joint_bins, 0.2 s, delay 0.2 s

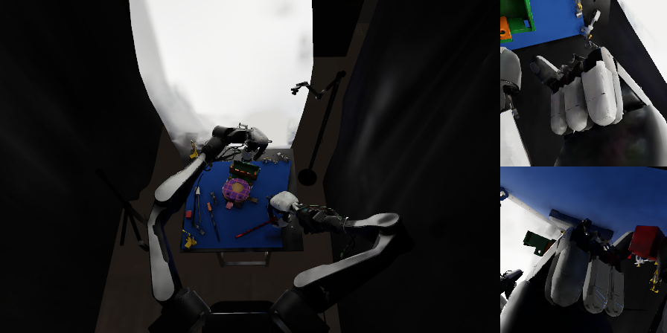R joints -49 -46 44 3 30 -51, 329 -119 42, -36 73 -59, -90 -43 2, 18, tips 47 96 65, 49 51 71, 27 75 4, 40 74 -11, 54 71 -26. L joints -5 -104 115 -21 45 89, 541 -37 166, -57 -27 -78, 62 -76 -19, 15, tips 31 -95 70, 28 -56 72, 13 -73 13, 26 -76 -3, 41 -77 -15. Camera -139 -24 1206, 53 0 -85, 0 -100 0

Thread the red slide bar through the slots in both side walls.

127 128 128 128 129 128 0 128 128 128 128 128 128 128 128 128 128 128 128 128 128 128 128 128 128 128 128 128 54 128 128 128 128 128 128 128 128 128 128 128 128 128 128 128
